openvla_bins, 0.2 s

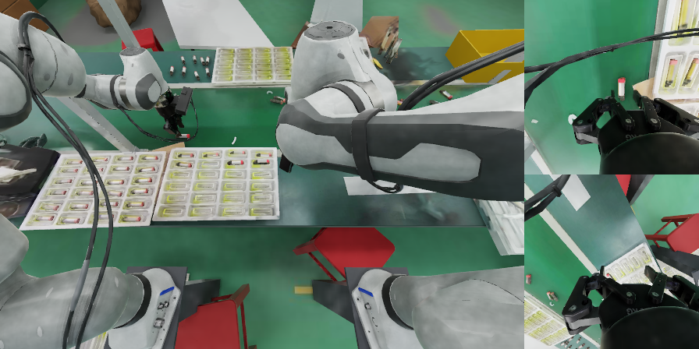R 99 -44 565, 2 46 89, -57 74 -37, 88. L -368 -200 850, 1 46 89, -6 89 -46, 46. Camera 708, -2 -45 -89

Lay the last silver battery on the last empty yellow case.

128 128 128 128 128 128 254 128 129 129 128 128 128 133
